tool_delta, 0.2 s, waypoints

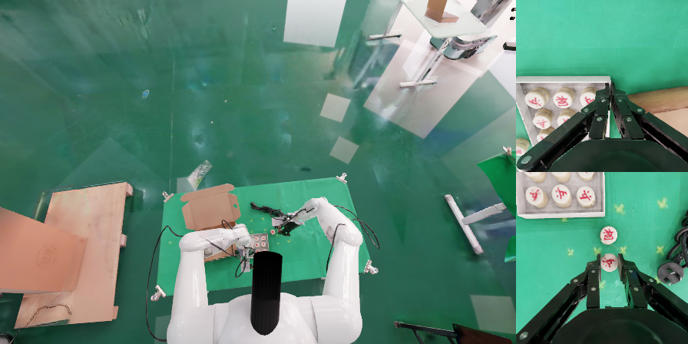R 102 1401 372, -35 94 -2, -6 0 100, 24. L -92 1423 238, 0 100 -3, -100 -1 -7, 2. Camera 1442, -2 88 48, 100 2 0

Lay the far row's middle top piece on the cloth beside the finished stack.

R498500510500500500496 L500500500500500500498
